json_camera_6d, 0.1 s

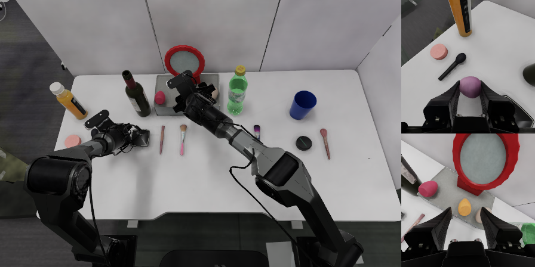R -30 -135 851, -12 -33 94, 87 -49 -6, 62. L -325 16 904, -43 5 90, 72 -59 37, 39. Camera 854, -5 -43 -90
{"right": {"position": [-0.030, -0.135, 0.851], "rotation": [-0.479, -0.808, -0.343, 0.870, -0.490, -0.060], "gripper": 0.062}, "left": {"position": [-0.325, 0.016, 0.904], "rotation": [-0.552, -0.804, -0.221, 0.716, -0.593, 0.369], "gripper": 0.039}}

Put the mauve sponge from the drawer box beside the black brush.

{"right": {"position": [-0.027, -0.133, 0.857], "rotation": [-0.485, -0.811, -0.328, 0.869, -0.490, -0.074], "gripper": 0.062}, "left": {"position": [-0.324, 0.029, 0.928], "rotation": [-0.551, -0.806, -0.217, 0.715, -0.590, 0.375], "gripper": 0.034}}
